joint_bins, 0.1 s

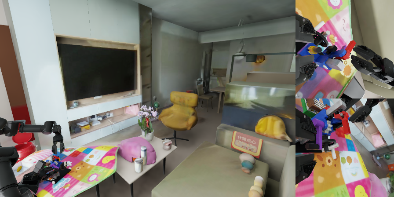R joints 20 -60 47 -138 -46 -15 -45, 310 -121 170, 87 27 -41, 13 -93 -34, 27. L joints -79 26 -92 -62 36 -12 -82, 440 4 214, -46 -55 -69, -76 64 -1, 25. Camera -243 -1218 1021, 89 39 -24, 41 -91 0

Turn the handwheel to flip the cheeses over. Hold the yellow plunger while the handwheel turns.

126 122 124 129 108 125 142 86 128 128 128 128 128 128 128 76
